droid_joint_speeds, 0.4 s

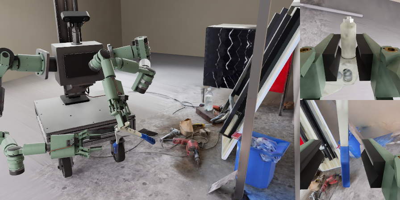R joints 127 -78 -87 -60 104 70 -44, 676 -95 467, 23 97 -3, 76 -20 -61, 44. L joints 2 103 -36 -58 -26 94 -103, 772 -17 578, 70 -5 -71, 37 -83 41, 16. Torso joints 46. Base. Camera 1663 -384 1028, -82 45 -34, 48 88 0

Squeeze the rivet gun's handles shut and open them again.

[0.16, -0.20, -0.14, 0.05, -0.21, -0.26, 0.03, 0.39, 0.00, 0.00, 0.00, 0.00, 0.00, 0.00, 0.00, 1.00, 0.000, 0.000, 0.000, 0.003]
